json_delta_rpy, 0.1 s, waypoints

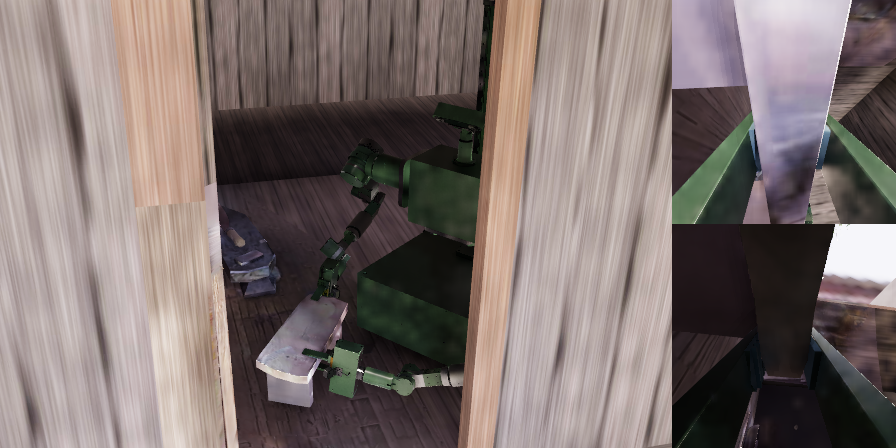R 382 -316 173, 94 35 1, -5 11 99, 25. L 609 -150 166, 36 -93 11, -5 10 99, 25. Base. Camera 2025 1117 1512, -69 -57 -44, -63 77 0

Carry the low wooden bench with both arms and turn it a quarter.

{"right": {"position": {"x": -14.2, "y": 3.7, "z": -7.0}, "rotation": {"roll": 0.1, "pitch": -0.1, "yaw": 1.9}, "grip": 0.00}, "left": {"position": {"x": -7.0, "y": -5.8, "z": -7.0}, "rotation": {"roll": 0.1, "pitch": -0.1, "yaw": 2.0}, "grip": 0.00}, "base": {"forward": 0.0, "left": 0.0, "turn_left": -0.2}}
